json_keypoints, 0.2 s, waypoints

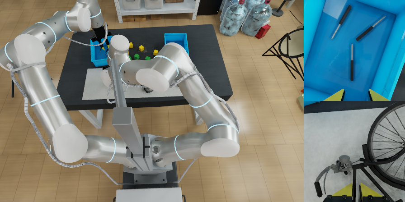R 520 242 34, 14 40 -90, 11 -91 -39, 3. L 722 279 116, 1 0 -100, 46 -89 1, 21. Camera -174 -47 1000, 45 1 -89, -3 -100 -2
{"right": {"points": [502.4, 193.8, 142.9, 518.4, 252.6, 38.9, 520.8, 231.5, 29.9]}, "left": {"points": [720.9, 279.6, 235.8, 731.2, 260.7, 116.0, 712.4, 297.4, 115.7]}}

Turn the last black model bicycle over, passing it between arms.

{"right": {"points": [501.2, 196.1, 142.6, 516.6, 254.0, 38.2, 518.8, 235.7, 30.3]}, "left": {"points": [720.7, 280.9, 234.1, 730.8, 261.9, 114.2, 711.9, 298.7, 113.9]}}
